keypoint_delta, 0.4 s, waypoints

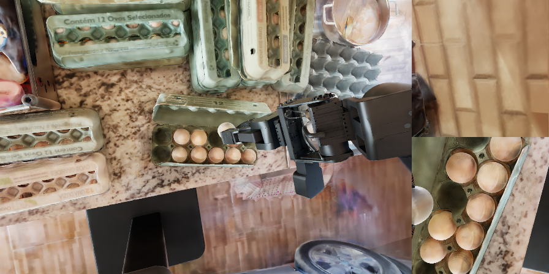R 192 564 -11, -29 96 -4, -90 -29 -32, 39. L -433 407 118, 16 25 95, 99 1 -17, 95. Camera 694, 23 97 -4, 97 -23 0

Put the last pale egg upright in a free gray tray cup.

R593501474507498472521509553
